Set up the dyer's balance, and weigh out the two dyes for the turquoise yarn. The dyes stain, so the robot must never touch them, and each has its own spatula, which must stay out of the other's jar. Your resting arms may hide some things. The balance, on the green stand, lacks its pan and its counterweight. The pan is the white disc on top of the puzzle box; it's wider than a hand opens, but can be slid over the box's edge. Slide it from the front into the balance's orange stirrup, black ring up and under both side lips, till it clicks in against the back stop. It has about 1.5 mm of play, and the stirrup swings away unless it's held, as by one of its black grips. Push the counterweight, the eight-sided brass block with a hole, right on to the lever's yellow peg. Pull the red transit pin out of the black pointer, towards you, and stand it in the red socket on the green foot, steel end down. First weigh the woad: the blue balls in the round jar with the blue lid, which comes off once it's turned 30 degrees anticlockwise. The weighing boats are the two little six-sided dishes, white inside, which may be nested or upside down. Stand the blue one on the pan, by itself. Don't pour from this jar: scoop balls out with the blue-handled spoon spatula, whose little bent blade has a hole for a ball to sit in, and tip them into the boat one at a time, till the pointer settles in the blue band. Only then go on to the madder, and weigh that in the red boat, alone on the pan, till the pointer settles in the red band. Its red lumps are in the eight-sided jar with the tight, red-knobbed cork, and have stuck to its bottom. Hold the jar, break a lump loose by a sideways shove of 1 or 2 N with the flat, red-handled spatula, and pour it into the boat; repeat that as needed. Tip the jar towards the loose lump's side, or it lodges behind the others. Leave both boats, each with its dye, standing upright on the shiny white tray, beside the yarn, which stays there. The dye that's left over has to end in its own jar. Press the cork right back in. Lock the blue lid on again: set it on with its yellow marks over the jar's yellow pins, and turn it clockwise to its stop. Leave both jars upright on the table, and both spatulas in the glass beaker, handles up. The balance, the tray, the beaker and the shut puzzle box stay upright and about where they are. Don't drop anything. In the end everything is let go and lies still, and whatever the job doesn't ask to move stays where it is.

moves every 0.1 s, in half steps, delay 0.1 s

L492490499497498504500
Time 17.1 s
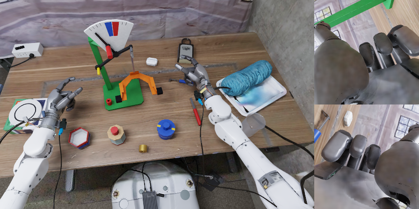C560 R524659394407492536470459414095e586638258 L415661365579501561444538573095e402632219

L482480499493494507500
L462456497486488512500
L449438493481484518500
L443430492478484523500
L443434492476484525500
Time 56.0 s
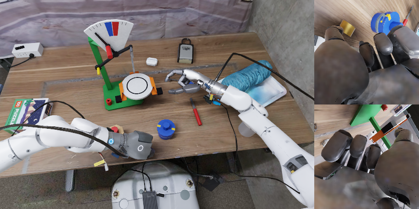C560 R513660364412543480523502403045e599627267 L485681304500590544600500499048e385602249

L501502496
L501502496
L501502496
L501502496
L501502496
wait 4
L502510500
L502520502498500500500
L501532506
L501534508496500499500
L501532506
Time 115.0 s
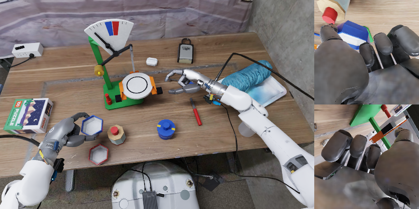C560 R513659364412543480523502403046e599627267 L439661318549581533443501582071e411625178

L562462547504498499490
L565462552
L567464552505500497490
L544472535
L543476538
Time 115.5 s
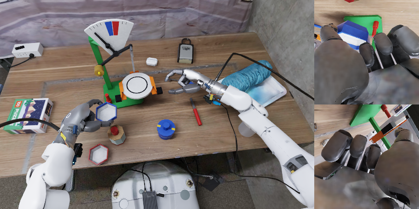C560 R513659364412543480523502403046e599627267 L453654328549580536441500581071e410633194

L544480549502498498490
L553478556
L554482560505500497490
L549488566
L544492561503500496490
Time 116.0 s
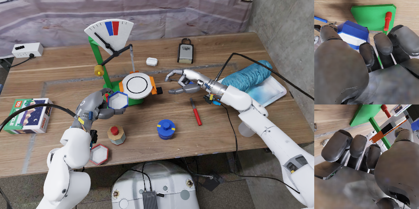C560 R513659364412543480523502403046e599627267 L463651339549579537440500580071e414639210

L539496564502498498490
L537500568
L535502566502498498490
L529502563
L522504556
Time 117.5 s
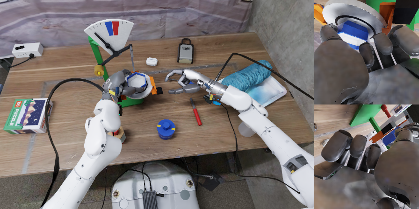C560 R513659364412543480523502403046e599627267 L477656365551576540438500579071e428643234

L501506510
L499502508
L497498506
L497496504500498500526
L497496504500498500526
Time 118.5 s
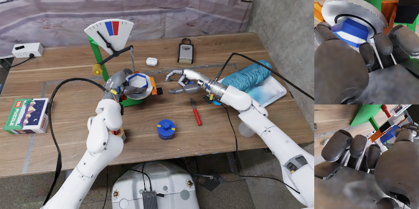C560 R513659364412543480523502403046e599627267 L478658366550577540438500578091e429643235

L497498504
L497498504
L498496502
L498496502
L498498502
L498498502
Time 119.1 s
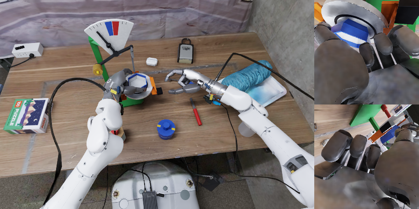C560 R513659364412543480523502403046e599627267 L478658366550577540438500578091e429643235

L498498502
L498496502
L498496502
hold
hold
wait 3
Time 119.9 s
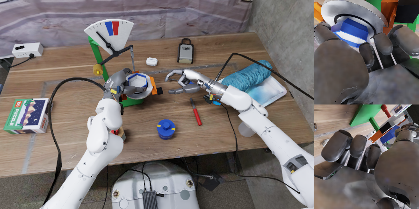C560 R513659364412543480523502403046e599627267 L478657367550577540438500578091e429643236

hold
hold
hold
hold
hold
hold
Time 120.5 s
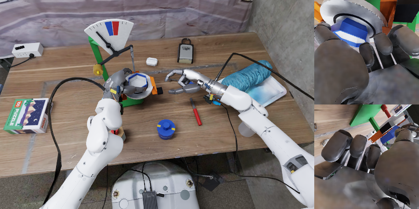C560 R513659364412543480523502403046e599627267 L478657367550577540438500578092e429643236

hold
hold
hold
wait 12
R502500486 L497498493
R504502472 L494496485
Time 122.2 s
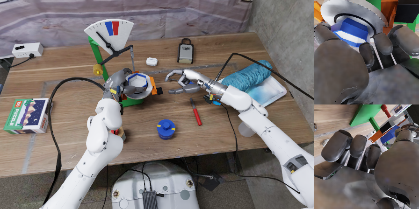C560 R513659364412543480523502403047e600626266 L478657367550576540438500578092e428643235

R508504447500500498500 L490494472
R510506431501500496500 L487492462
R510508431501498494500 L487492464
R510512429501498490500 L488492456
R509512426504498484500 L487490448
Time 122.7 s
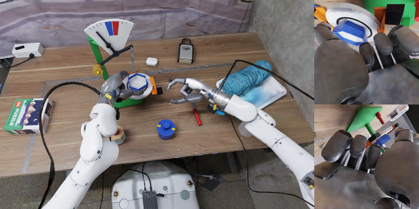C560 R515660351413546480523503403047e608624256 L475654360550576540438500578092e425643230

R506512432502498484500 L491492450
R505514438503496482500 L502494442
R505514440505496477500 L512494431
R503514440506496475500 L521496424
R499512449505496477500 L525496423
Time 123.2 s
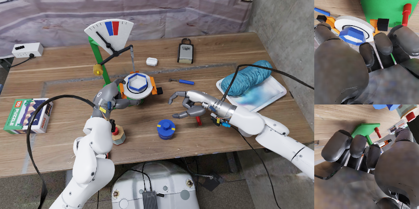C560 R517663337422560481525503403047e618614247 L474651347550576541437499578092e422643220

R500516460505496477500 L525496423e511502437
R499514465505496477500 L528496419e516502430
R497508477504498484500e507490481 L524504445
R496506487504498486500e500506484 L524504445499500496500
R494508497505498482500 L519496436
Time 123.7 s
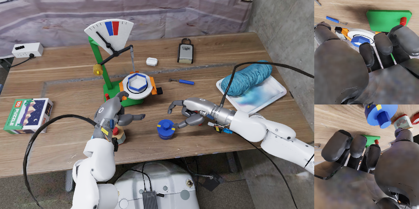C560 R517666329435574482528502404047e623606244 L478649331550576541437499578092e424643208

R494508499507498479500 L527496421
R494502499504498486500 L522502447e525496441
R496500499503498492500e493516491 L524510447e535492428
R497502504503500494500e492522489 L523516437
R495500503503500494500 L529518427
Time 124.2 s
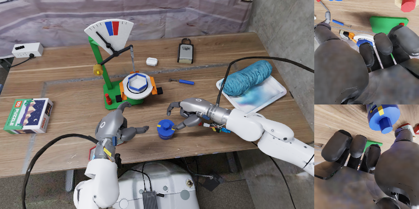C560 R516668329445582484530501405047e623606243 L482648318550576542437498578092e427641194

L536528430
L538538433e518466414
L538546435498500498500e518462418
Re495514491 L535558442
Re493516491 L535568451
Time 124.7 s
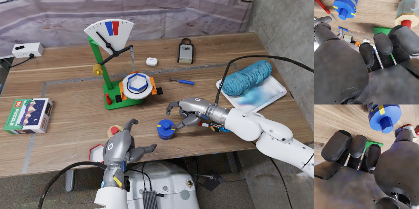C560 R516668329447583484530501405047e622608243 L488652306550575543437498577092e430636178

R500500500 L500500500500500500500
R500500500 L500500500500500500500
L507500493
L510508489
hold
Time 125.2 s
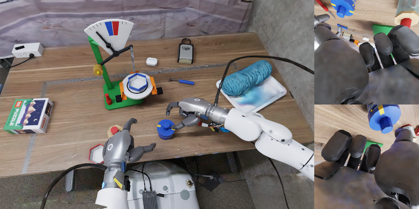C560 R515668329447583484530501405047e621610242 L488653306550573547436495576092e429635178

hold
hold
L492502489503504496500
L485504478503508494500
L462512458505514493500
L451514447506520489500
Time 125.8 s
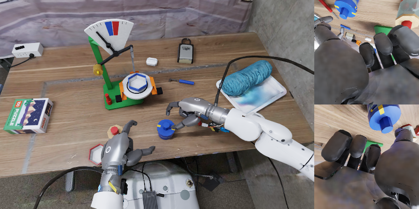C560 R515668329447583484530501405047e621610242 L487653303556570545439498579092e423629174

L441516449507516493500
L438518455507518493500
L439528449503524490500
L444528480497522495500
L460524510492518499500
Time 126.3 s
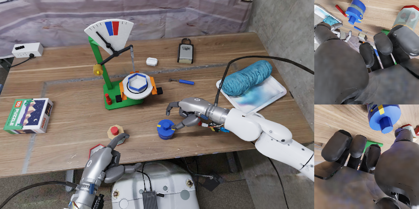C560 R515668329447583484530501405047e621610242 L478656291572559536455501589092e403607167

L485508548492512503500
L500500571489508506500
L510490574491504505500
L522492574493502505500
L528504573491500507500
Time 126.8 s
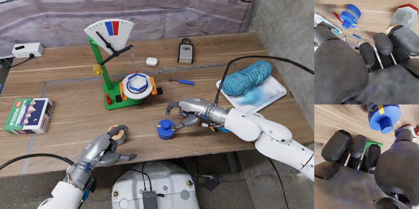C560 R515668329447583484530501405047e621610242 L475660302573564523462510592092e398613178

L529502563493498505500
L537512552499494506500
L544532543499490508500
L541534526497492504500
L543540510501490504500
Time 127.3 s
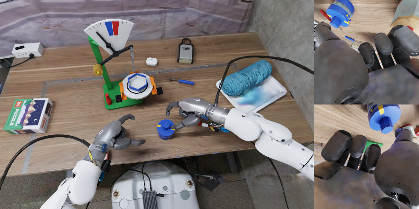C560 R515668329447583484530501405047e621610242 L482665315567570524456512589092e403628193

L542554504505484507500
L552566491501486506500
L550562489501488506500
L540550492503488505500
L534544491502490502500
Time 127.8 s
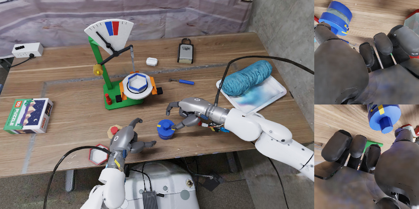C560 R515668329447583484530501405047e621610242 L490676317558573536444504583092e415637196

L525538492499492504500
L519530495499494504500
L516522498502496502500
L512518498502496502500
L510516497
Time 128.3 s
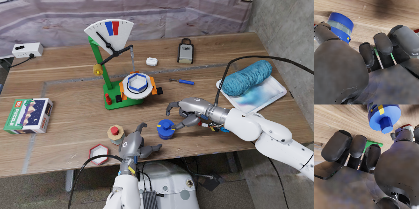C560 R515668329447583484530501405047e621610242 L495683316554574540439502579092e424641195

L510514497502496502500
L510514499
L512516498500496502500
L506512499
L504504501
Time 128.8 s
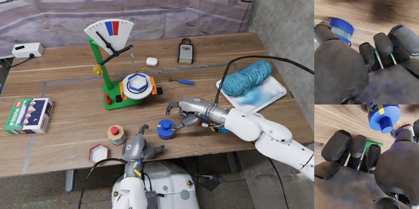C560 R515668329447583484530501405047e621610242 L497687315551575543436500577092e428642195

hold
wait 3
L505504505
L511506508500502500500
L521512519
L530516529502504498500
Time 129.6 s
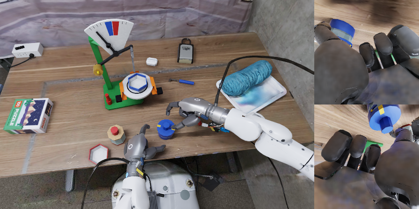C560 R515668329447583484530501405047e621610242 L498688317551575542436500577092e429643196

L523510520
L520510517
L522510517
L523510520
L518508517
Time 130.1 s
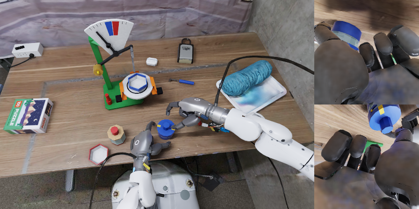C560 R515668329447583484530501405047e621610242 L504691321552574542437500578092e434645201

L516506512
L515504510
L513504510
L509504509
L509504507
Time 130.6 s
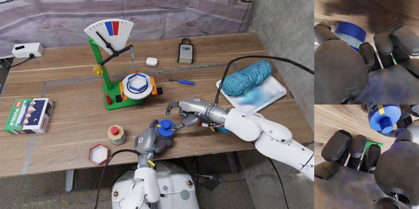C560 R515668329447583484530501405047e621610242 L507692324552574542437500578092e437646204

L511504508
L507502505500502500460
L504500503500502500460
L500500500500502500460
L500500500500500500460
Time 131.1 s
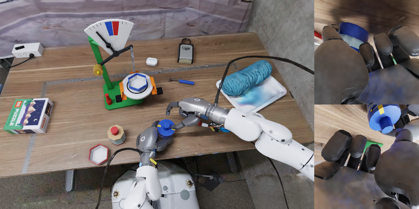C560 R515668329447583484530501405047e621610242 L509693325552574542438499578062e438646205

L500500500500500500460
L500500500500500500460
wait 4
R496508499
R492516499
R486526496500502500500
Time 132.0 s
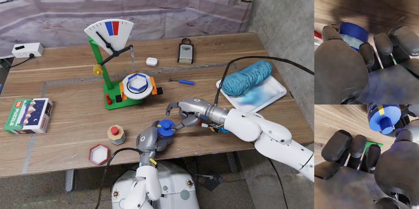C560 R515669329447583484530501405047e621611241 L509693325552574542438499578062e438646205

R484526498502504502500
R484524496
R490514497
R492510499
R492510501
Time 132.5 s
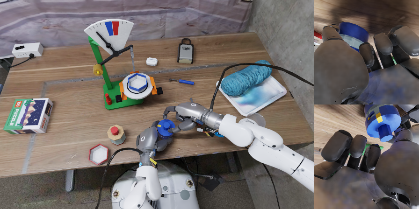C560 R512674328446583486528502404047e619614241 L509693325552574542438499578062e438646205

R490512499
R492512499
R494508501
R494508501
R492508499
